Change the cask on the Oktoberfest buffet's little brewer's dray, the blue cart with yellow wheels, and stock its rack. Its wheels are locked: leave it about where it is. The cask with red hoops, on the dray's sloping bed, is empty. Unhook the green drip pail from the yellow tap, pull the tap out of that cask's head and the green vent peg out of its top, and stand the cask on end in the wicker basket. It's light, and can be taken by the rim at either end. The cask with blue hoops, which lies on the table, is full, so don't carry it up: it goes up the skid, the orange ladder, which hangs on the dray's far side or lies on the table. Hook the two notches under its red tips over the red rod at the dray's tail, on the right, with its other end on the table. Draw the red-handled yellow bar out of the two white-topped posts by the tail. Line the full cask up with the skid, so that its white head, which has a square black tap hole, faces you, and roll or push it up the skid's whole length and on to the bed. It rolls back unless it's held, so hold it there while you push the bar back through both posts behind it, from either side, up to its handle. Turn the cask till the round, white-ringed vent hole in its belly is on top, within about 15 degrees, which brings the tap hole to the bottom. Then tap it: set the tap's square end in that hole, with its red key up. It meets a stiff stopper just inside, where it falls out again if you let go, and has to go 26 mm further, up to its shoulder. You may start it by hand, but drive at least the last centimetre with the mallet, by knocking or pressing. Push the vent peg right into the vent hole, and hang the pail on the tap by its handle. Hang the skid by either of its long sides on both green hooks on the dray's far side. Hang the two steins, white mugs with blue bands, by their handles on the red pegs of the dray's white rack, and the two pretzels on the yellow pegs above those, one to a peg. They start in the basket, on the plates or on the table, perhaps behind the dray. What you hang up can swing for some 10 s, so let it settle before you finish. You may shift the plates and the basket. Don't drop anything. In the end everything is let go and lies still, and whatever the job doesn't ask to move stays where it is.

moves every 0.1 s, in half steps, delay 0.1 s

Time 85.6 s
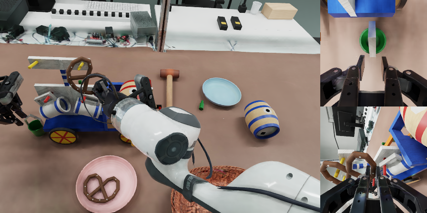C548 R464620370442536573531593479011e598582268 L389666370528596501506500400028e408519294

R494504520 L496430498500496496500
R495502512 L505442494503496494500
R495504508 L505450492501496494500
R495506506 L501456490
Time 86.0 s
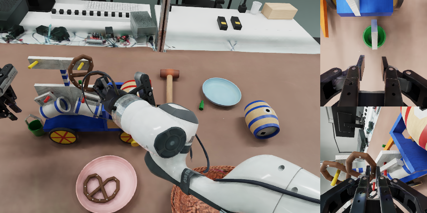C548 R464621372442536573531593479011e598582270 L389660371529596502506501400028e405517289

R498506504 L499462488
R497506506 L497462492
R498504504 L497464492
R498508502 L499470492
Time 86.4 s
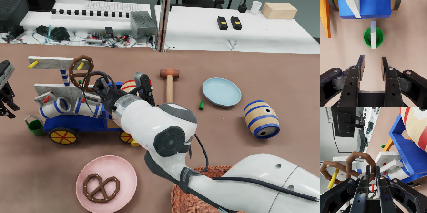C548 R464622373442536573531593479011e597583271 L388657371529596502505500400028e403517286

R498512498 L501474492
R500512496 L503478492
R500508496 L503480492
L503482492
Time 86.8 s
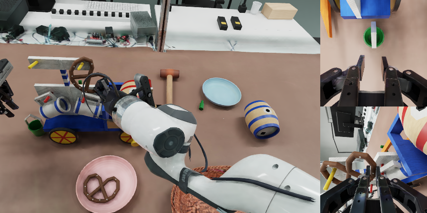C548 R464624373441536573531593479011e597584271 L388656371530595502506500400028e402517285

L503482492
R500494498 L503482494
R500494498 L503486494
R500496498 L503488494
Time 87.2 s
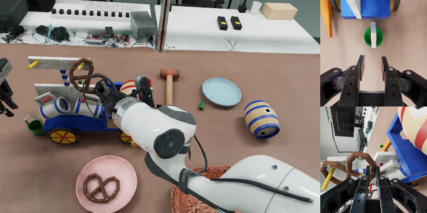C548 R463625373441536572531593480011e597585271 L388655370530595502506500400028e401517284

R502496498 L503488494
R502496498 L503488494
R502496498 L503488494
R502496498 L503488494
R502496498 L503488494
L503490494
L504492496
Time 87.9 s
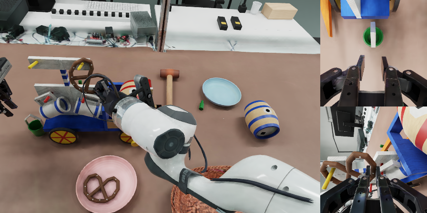C548 R463624373441536572531593479011e597585271 L387654370530595502507500400028e401517283

L504498496
L505502494
L505504494
L505506494
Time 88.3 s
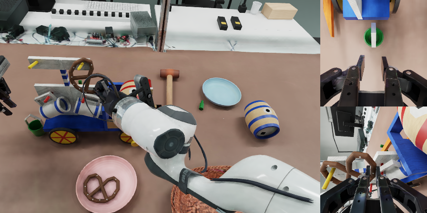C548 R463624373441536572531593480011e597585271 L387653370531595502507500400028e400516282

L504504496
L504504496
L504504496
L504504496
L504504496
R504502502 L504504496
R504502502 L502504496
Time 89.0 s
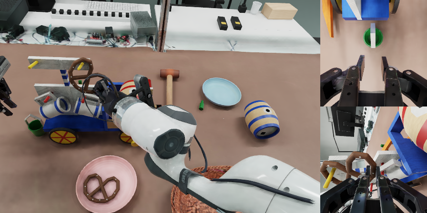C548 R463624373441535572531593480011e597584271 L388654370531595502507500400028e400516282

R504502502
R504502502
R504502502
R504502502
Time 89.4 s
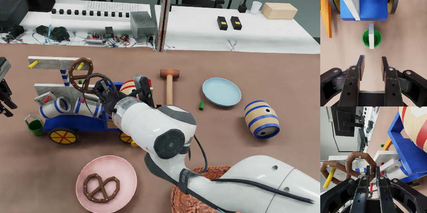C548 R463624373441536572531593480011e597584271 L388654369531595502507499400028e400516282

hold
hold
hold
hold
hold
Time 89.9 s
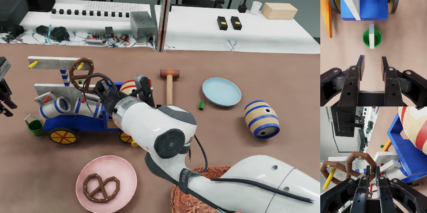C548 R464624373441536572531593480011e597584271 L388654369530595502507500400028e400516281

R500500498500500500518 L503474494501502506500
R500500498500500500518 L505448488503504510500
R500500498500500500518 L511420485505506512500
R500500500500500498509 L518402480507508511500
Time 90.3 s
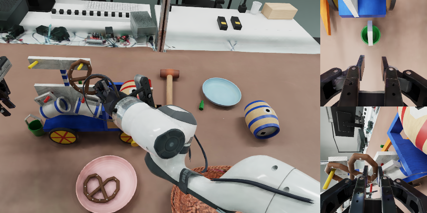C548 R464624373441536572531593480029e597584271 L387650369523597501505500400028e399516275

L519394470505508509500
L517424471504506504500
R509494489 L519430466501508506500
R518488478 L524436460499510512500
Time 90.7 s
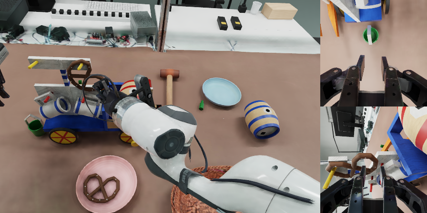C548 R464624373441536572531593480029e597584270 L389636366518598505501504400028e395517258

R527484468 L528430454497512516500
R525486472 L525444462497510512500
R531484469 L532448455499510512500
R537482469 L539452445499512514500
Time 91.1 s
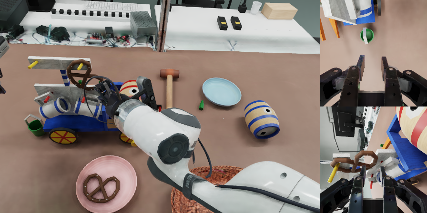C548 R466622369441536573531593480029e599582265 L392626362510599505496505400028e396520246

R541478466 L548450436498516518500
R535480473 L541460445499512514500
R546480484494498497500 L547466444501514514500
R556478499492496497500 L552472438499514514500
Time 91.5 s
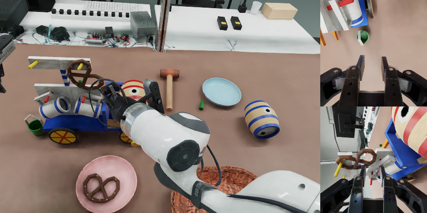C548 R471620365442536573531593479029e602578260 L399619355501600506489506401028e396524235

R570472508488496497500 L562474431498516518500
R556478507490494495500 L551480444499514514500
R559482511484494495500 L559486449499514514500
R563486516483492492500 L569490452499516514500
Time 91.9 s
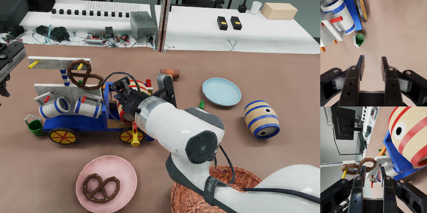C548 R481617368443539572531592475029e606569259 L406615348492599508482507402028e397529226

R570482526481492492500 L585494449499518516500
R555482519484492495500 L572496458497516512500
R552480523482490494500 L580500463497516510500
R554478529482488494500 L587504466495516510500
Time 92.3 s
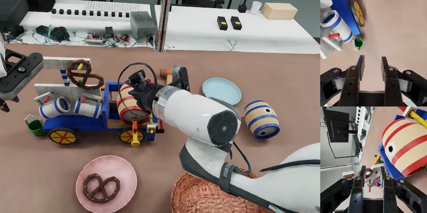C548 R491616372445546570534589468029e610558263 L415614344483598512475507403028e396533221

R559476539482488494500 L600508465495516510500
R543474532486488497500 L587508468493514505500
R545470534484488497500 L591514470491514505500
R547470536484488497500 L595520472490514505500
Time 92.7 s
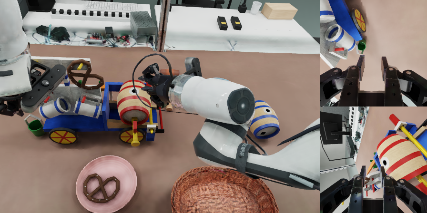C548 R501616378446553565537585462029e615546271 L426614341477596516468509405028e394533221

R554472545482488496500 L609526474489514507500
R541470538486488499500 L594526478488512505500
R544466542486488499500 L600532481488512505500
R546464544486488499500 L604536483488512505500
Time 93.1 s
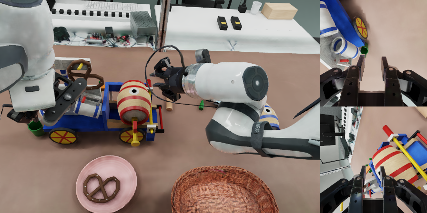C548 R511617385447560559542580456029e622536282 L437617339472594520463508408028e395530225

R556466553486488497500 L616540482489514507500
R542464544488490497500 L600534483488510505500e526446587
R548462548488490497500 L598544479487510507500e532446591
R552462549488490497500 L597554474485512507500
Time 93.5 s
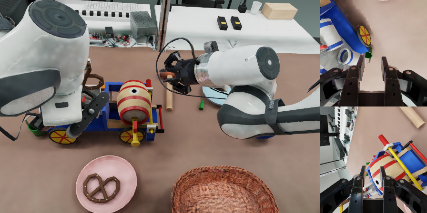C548 R518618391447565555545576453029e628530292 L446620337468592523459508409028e398527230

R561466556488490495500 L601564473487514509500
R550464549492492497500 L582554477487512509500
R558460551492492495500 L577562475489510509500
R564462552492492495500 L573570474489510511500
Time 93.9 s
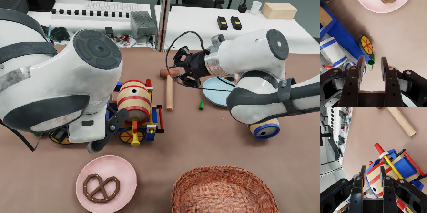C548 R526618397449570550549571449029e636526301 L456627335465591524454506411028e402522238

R573464557491492493500 L573582470491512511500
R560462549494494495500 L563568471491510509500
R566460552494496497500 L557576469489510509500
R570464548494496495500 L553582467489510509500
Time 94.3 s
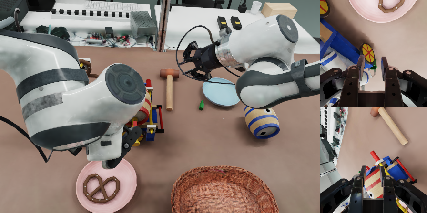C548 R536617403451575545553567448029e643523307 L462637332462588527450505414028e409519245

R580470553492496495500 L551592464491510511500
R564470548494498495500 L545578468489508509500
R570466548496498496500 L541584466489506509500
R574466547496498496500 L541588466489506509500
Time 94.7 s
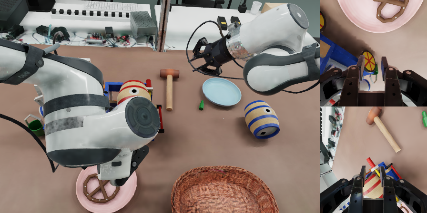C548 R545617408454578541557562447029e649521309 L466647328459586530446504416028e416517254

R586468550494498495500 L543598466491506509500
R570468544 L541582468489504507500
R574464545496498496500 L535588469487504507500
R580464543496498496500 L530590477485502507500
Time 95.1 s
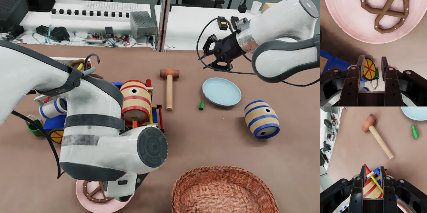C548 R555617412457582538561558446029e654520309 L468657326457584533443503418028e423516264

R590464548497498494500 L524598478488502505500
R573464543 L522580478486500505500
R578460543498500496500 L518574480486498503500
R585456542498498496500 L515564485488498503500
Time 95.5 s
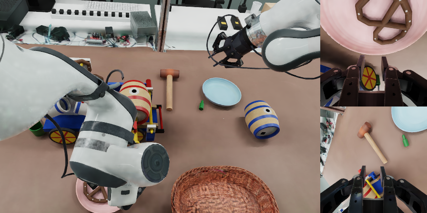C548 R565617416460584535564554445029e658519310 L469667325456583533442502419028e429517276

R598454545499498494500 L511562493490498501500
R583456541 L509550491488498501500
R587452540503500494500 L509540489488498501500
R591450538503498492500 L511528491490498501500
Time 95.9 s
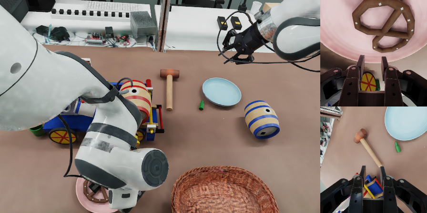C548 R576615419462587533566550444029e664518309 L469672325456583533442501419028e432518283

R601448539503498490500 L513522491492498501500
R583452536503500494500 L513518491492500501500
R589446536503500494500 L511518491492500501500
R593444532503500494500 L511520489490500501500
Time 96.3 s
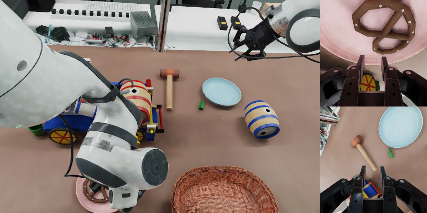C548 R587612422466589531569546444029e670517308 L469672325456584533442501419028e433519284

R605440535505500492500 L509520489490500501500
R588446532505500494500 L509520489490498503500
R584446530505500494500 L509520489490498503500
R578448527505500494500 L509520489490498503500
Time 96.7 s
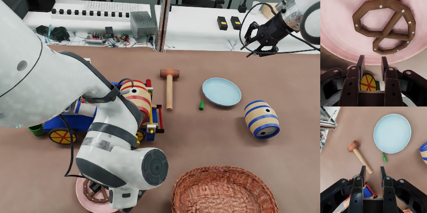C548 R596609423469590530571543444029e674516306 L469672325456584533442501419028e433519284

R576450529505502494500 L509520489490498503500
R574450531507502495500 L507520489490498503500
R564452530507502495500 L507520489490498503500
R558456527506502497500 L507518489492500503500
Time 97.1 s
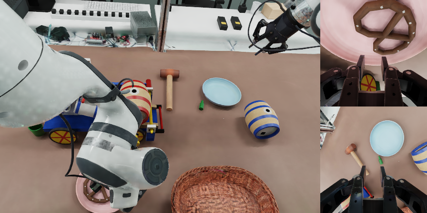C548 R603606424471591530572541445029e678516304 L470672325456584532442501418028e433519285

R552458527506502497500 L505516488492500503500
R550458527506502497500 L505514490494500503500
R550460527506502497500 L503514490494500503500
R550458527506502497500 L503512490494500503500
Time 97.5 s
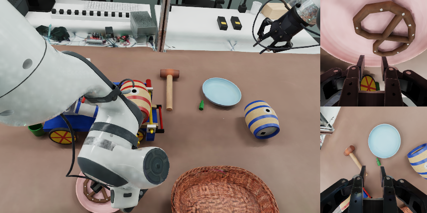C548 R607605424473591530573540445029e679516303 L470673325456584532442500418028e433519286

R550458527506502499500 L503512490494500503500
R546458526506502499500 L503512490494500503500
R540460526506502499500 L503512490494500503500
R536462525506502499500 L503512490494500503500
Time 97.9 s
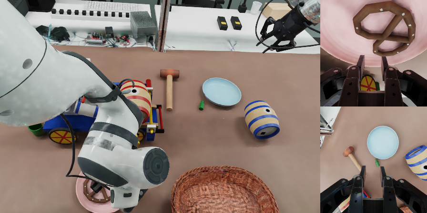C548 R609604425473592530573540445029e680516303 L470673325456584531442500418028e433519286

R532464525506502499500 L503512492494500503500
R532466525506502499500 L503510494
R532466525506502499500 L502504496
R532464527506502499500
